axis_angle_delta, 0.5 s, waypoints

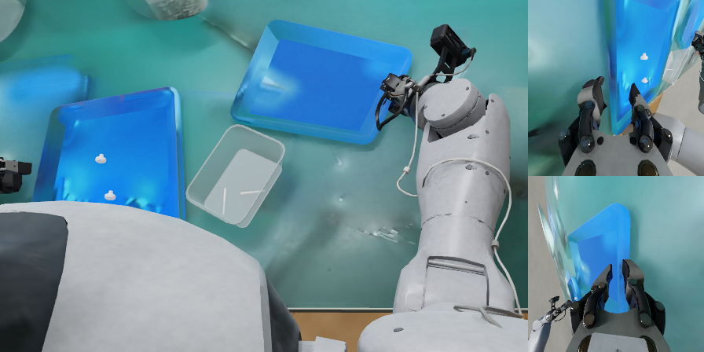R 574 -234 24, 68 39 -62, -28 -64 -72, 16. L 400 442 53, 29 -62 -73, 5 -75 66, 40. Camera -3 -192 858, 43 19 -88, 7 -98 -17

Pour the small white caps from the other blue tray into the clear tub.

right position: -0.8 -1.6 1.9; rotation: -0.56 0.56 -0.61 0.6; gripper: 4.0
left position: 0.0 -2.6 -3.1; rotation: 0.11 0.88 -0.46 0.3; gripper: 1.3
